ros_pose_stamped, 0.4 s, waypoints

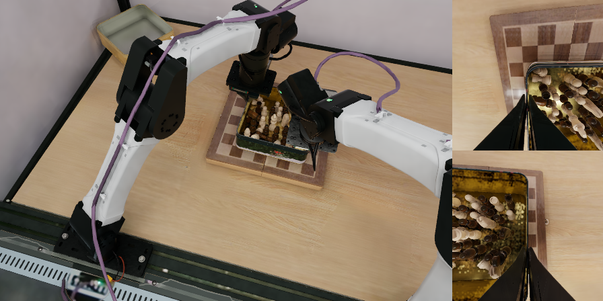R 347 -70 91, 50 -8 -86, -2 -100 8, 3. L 420 96 89, 12 7 -99, -3 -100 -7, 2. Camera -119 6 725, 51 14 -85, 27 -96 0
right_pose: {position: {x: 0.3475, y: -0.0700, z: 0.0907}, orientation: {x: 0.964, y: -0.002, z: 0.262, w: 0.040}}
right_gripper: {position: 0.0026}
left_pose: {position: {x: 0.4198, y: 0.0961, z: 0.0895}, orientation: {x: -0.997, y: 0.018, z: -0.062, w: 0.034}}
left_gripper: {position: 0.0025}

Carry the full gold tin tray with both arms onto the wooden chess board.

right_pose: {position: {x: 0.3590, y: -0.0667, z: 0.0948}, orientation: {x: 0.961, y: 0.007, z: 0.274, w: 0.033}}
right_gripper: {position: 0.0000}
left_pose: {position: {x: 0.4281, y: 0.0992, z: 0.0953}, orientation: {x: -0.997, y: 0.003, z: -0.072, w: 0.030}}
left_gripper: {position: 0.0000}
